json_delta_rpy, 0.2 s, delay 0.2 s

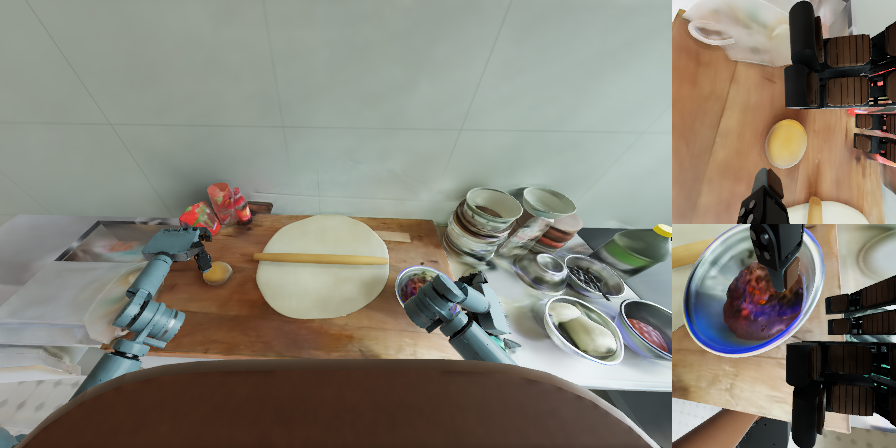R 374 -369 66, 32 56 -76, 34 68 65, 52, tips -73 -70 111, -83 -130 117, -62 -147 116, -14 -82 62, 5 -92 53. L 501 428 123, -11 2 -99, 87 49 -9, 110, tips -77 58 117, -102 181 108, -78 194 104, -12 82 61, 8 91 52. Base. Camera 60 2 717, 71 -1 -71, 0 -100 0

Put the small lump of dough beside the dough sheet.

{"right": {"position": {"x": -0.3, "y": -0.5, "z": 9.7}, "grip": 0.40}, "left": {"grip": 0.76}}
